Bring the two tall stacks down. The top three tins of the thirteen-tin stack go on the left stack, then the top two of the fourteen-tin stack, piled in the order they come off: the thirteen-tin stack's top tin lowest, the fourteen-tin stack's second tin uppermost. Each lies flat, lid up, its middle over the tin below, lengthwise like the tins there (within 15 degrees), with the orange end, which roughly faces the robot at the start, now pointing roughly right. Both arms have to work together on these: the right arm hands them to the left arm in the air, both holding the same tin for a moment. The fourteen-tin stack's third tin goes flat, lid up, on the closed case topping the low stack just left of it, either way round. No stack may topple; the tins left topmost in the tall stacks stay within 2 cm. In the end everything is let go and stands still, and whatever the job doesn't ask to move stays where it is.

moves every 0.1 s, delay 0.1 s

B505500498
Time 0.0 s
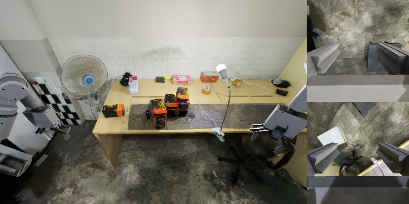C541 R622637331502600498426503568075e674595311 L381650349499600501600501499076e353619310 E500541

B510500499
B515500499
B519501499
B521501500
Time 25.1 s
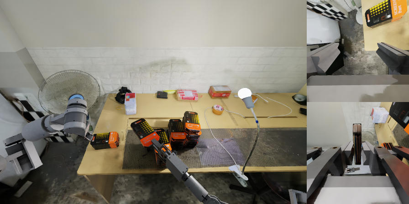C541 R500656350437500578500600500015e627645260 L398657356454585526587549491075e372613323 E500541

L522501509513508511500e523494509
L523501509514509510500e524494509
L524500509514511509500e523494508
L524499509515511509500e524494507
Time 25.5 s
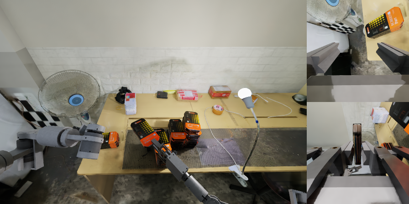C541 R500656350437500578500600500015e627645260 L408658360448570548577563491075e382611326 E500541

L525499508515512508500e525494506
L525499507515513507500e524495505
L526499505515514506500e523495504
L526499504515515505500e523495503
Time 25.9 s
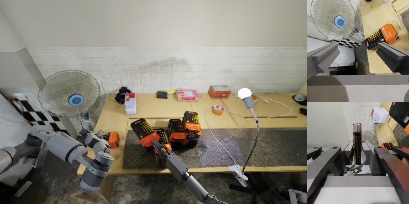C541 R500656350437500578500600500015e627645260 L418658362452552571569572493075e391609328 E500541

L525499503514515505500e522495503
L525500502513515504500e522496502
L524500501512516503500e520496501
L523501500511516503500e518496501
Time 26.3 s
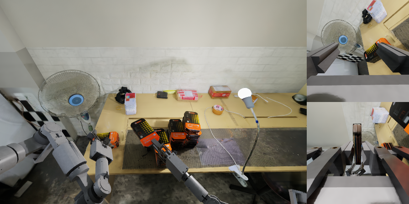C541 R500656350437500578500600500015e627645260 L428658363468534588563577493075e400608329 E500541

L521501499511516503500e518497500
L520501498510516502500e517497500
L518502498508515502500e515497500
L516502497507515502500e513497500
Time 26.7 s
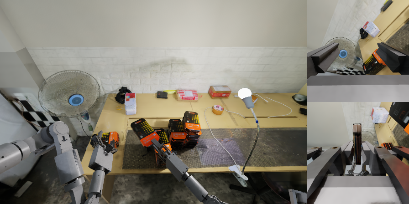C541 R500656350437500578500600500015e627645260 L436659362488520597559580490075e407607329 E500541

L514502497506514502500e512498500
L512503497505513502500e511498499
L511503497504512502500e510498499
L509503497504510502500e509499499
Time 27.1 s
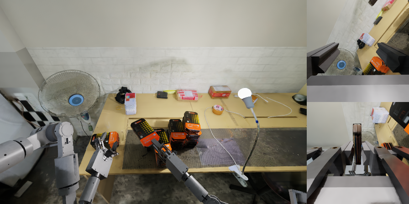C541 R500656350437500578500600500015e627645260 L441660361507513599554583486075e412606329 E500541

L507502498503509501500e508499499
L505502498502508501500e506499500
L504501498502506501500e504499499
L503501499501504501500e503500499
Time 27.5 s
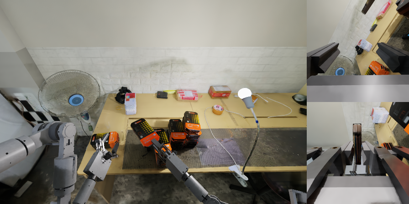C541 R500656350437500578500600500015e627645260 L443662360518510598551584483075e414605329 E500541

Le502499500
Le501500500
hold
hold
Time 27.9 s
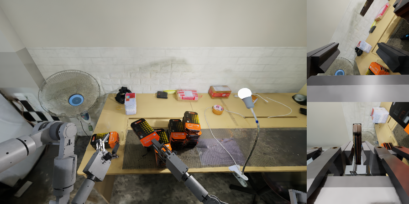C541 R500656350437500578500600500015e627645260 L444662360519509598550585482075e415605329 E500541

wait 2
L504498501502503501500e501499500
L515494504505510503500e505495502
L529490507509518507500e510490505
L538486507513525510500e513485506
L541486503515529513500e515482507
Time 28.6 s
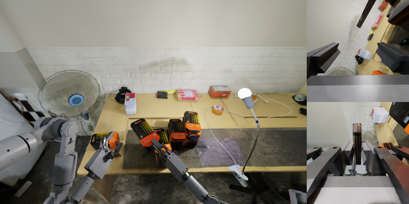C541 R500656350437500578500600500015e627645260 L454658362542501591538591482075e418601331 E500541

L539490499516531516500e515480508
L533494495516531517500e513480507
L523498493514527516500e511482507
L514501493510521513500e509485505
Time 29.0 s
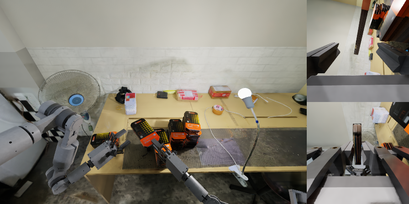C541 R500656350437500578500600500015e627645260 L468656360577498564509599493075e423594334 E500541

L507501495506513509500e505490503
L502500498503505504500e502495501
hold
hold
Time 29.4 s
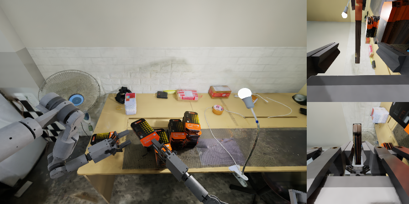C541 R500656350437500578500600500015e627645260 L470656359584500555501600498075e425591335 E500541

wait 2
L505500500500500500470
L509500500500500500470
L511500500500500500478
L511500501
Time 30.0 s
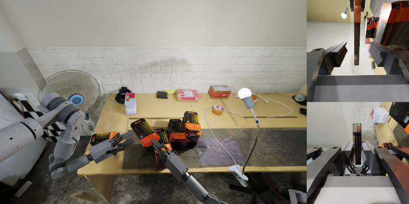C541 R500656350437500578500600500015e627645260 L472657359584501554500600498040e427591334 E500541

L510499503500500500506
L509499506
L509499506
L509500506
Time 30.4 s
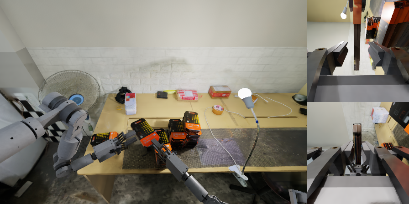C541 R500656350437500578500600500015e627645260 L476656361584501554500600498044e429589334 E500541

L508500505
L506499504e496497503
L503499502500500500460e495498503
L500500501500500499460
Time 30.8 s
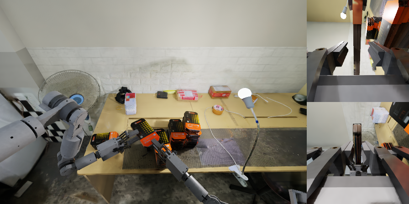C541 R500656350437500578500600500015e627645260 L479656362584501554500600498034e429588334 E500541

L500500500500500500466
L499500500500500500486
L500500500500500500486
L500500499500500500486
